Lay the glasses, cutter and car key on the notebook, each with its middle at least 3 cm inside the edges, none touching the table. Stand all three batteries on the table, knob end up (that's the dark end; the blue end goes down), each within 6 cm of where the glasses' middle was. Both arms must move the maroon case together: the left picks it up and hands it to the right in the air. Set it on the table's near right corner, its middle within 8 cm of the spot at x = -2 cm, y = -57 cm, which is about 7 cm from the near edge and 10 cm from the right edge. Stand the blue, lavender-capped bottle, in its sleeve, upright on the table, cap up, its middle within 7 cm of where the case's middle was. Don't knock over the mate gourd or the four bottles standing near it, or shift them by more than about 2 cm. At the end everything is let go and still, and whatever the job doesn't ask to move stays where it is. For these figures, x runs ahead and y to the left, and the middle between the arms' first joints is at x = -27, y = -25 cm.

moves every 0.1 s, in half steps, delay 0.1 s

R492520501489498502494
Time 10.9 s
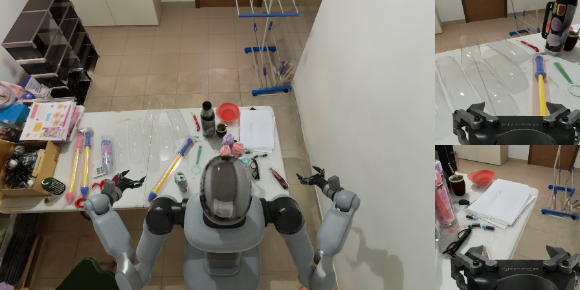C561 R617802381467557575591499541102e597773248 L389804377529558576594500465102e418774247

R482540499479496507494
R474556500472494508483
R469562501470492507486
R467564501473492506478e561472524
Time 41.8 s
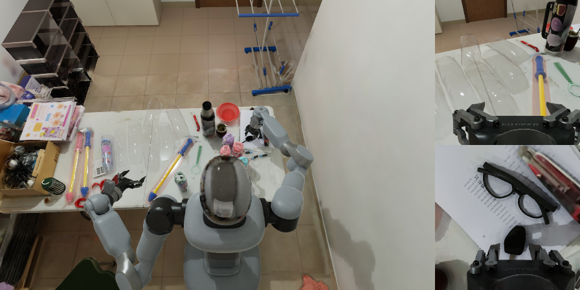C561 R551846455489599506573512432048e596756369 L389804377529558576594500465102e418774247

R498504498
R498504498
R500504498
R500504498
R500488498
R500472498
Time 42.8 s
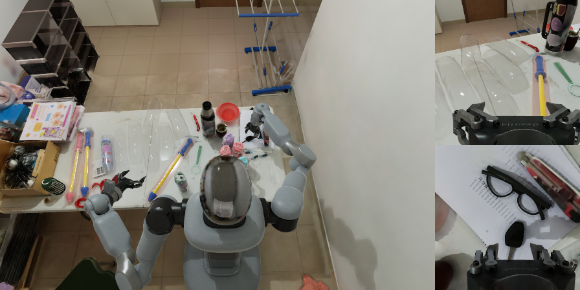C561 R551837454489599505573512432053e599754369 L389804377529558576594500465102e418774247

hold
hold
hold
R509504479497508504500
R519506460495516507500
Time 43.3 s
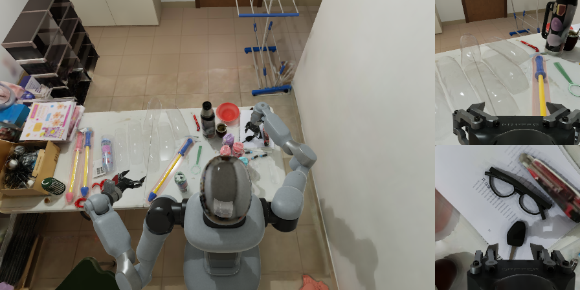C561 R551836454489599506572512432053e600754368 L389804377529558576594500465102e418774247

R525512447495520507491
R521510445495520507491
R520508440494520509487
R521508443494522509491
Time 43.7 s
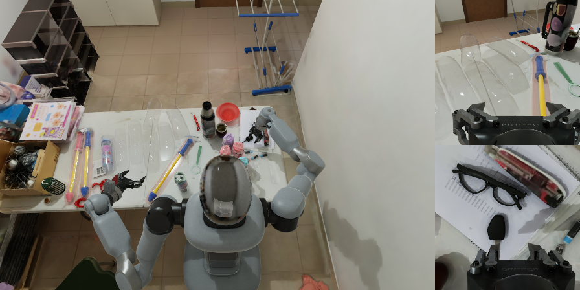C561 R555837445485599504562513422047e608756361 L389804377529558576594500465102e418774247

R523510443495522507488
R521508445495520507492e531526444
R512506465497512506495e514522462
R507506469497510506500
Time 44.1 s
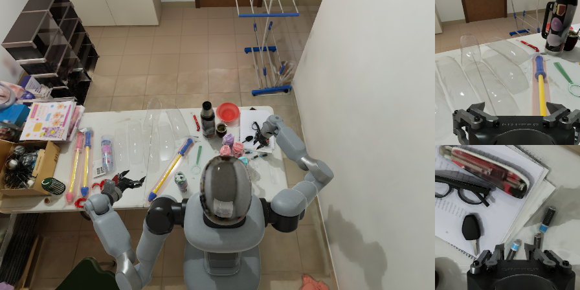C561 R560839433480598503547512413032e617760350 L389804377529558576594500465102e418774247

R509504469497512506500
R515506468495512503500
R508504477497508504500
R505502483499506504500e504516476
